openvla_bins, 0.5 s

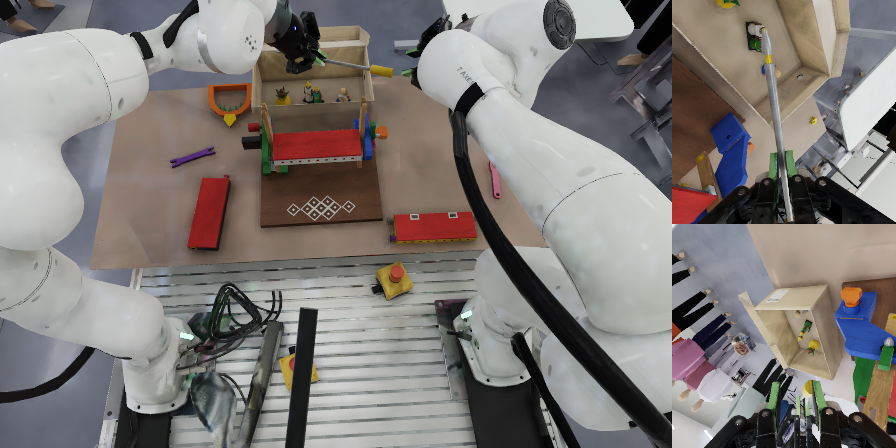R 157 -333 830, -41 -20 89, -21 97 12, 36. L -39 -376 906, 48 5 88, 29 -95 -10, 7. Camera 939, -1 -43 -90

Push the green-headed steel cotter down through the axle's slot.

128 128 128 128 128 128 110 142 126 138 129 128 121 0
